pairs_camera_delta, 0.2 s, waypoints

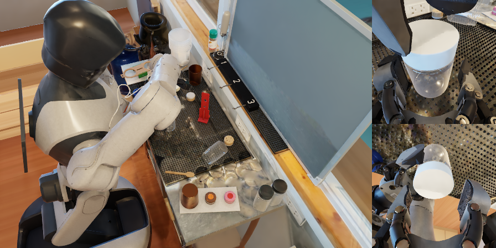R -77 -51 1268, -1 62 79, 71 55 -43, 74. L -81 -11 1316, 97 25 -7, -24 76 -60, 75. Camera 1082, 0 -62 -78

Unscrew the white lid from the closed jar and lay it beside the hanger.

R: position x=+0 y=+4 z=+3 rotation rx=-0.1 ry=+0.1 rz=-0.1 grip=+1 | L: position x=+5 y=+1 z=+0 rotation rx=+0.1 ry=+0.0 rz=-0.2 grip=+1
